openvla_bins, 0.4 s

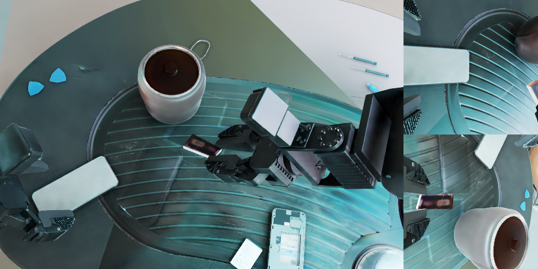R 28 31 703, -64 0 77, 44 -82 36, 22. L -234 93 681, 37 8 92, 55 79 -29, 82. Camera 708, 5 -38 -92

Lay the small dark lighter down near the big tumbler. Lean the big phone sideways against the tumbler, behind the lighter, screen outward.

108 128 128 130 107 76 0 128 128 128 128 128 128 255
